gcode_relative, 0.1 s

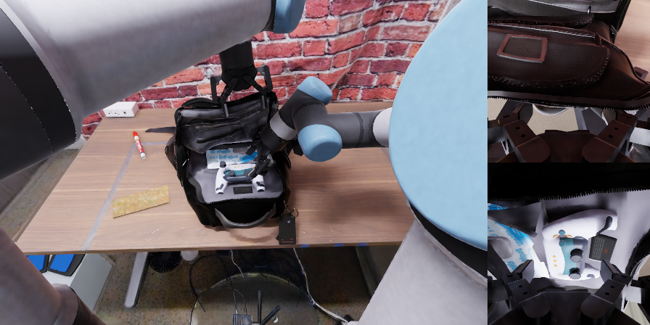R 495 20 137, 5 52 -85, -100 -4 -8, 82. L 508 33 319, -20 -13 -97, 16 -98 10, 85. Camera 12 50 644, 69 -1 -72, -4 -100 -2

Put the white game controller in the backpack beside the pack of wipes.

T1 G91 G1 X-6.0 Y-15.0 Z12.0 A0.0 B0.0 C0.0 S82.0
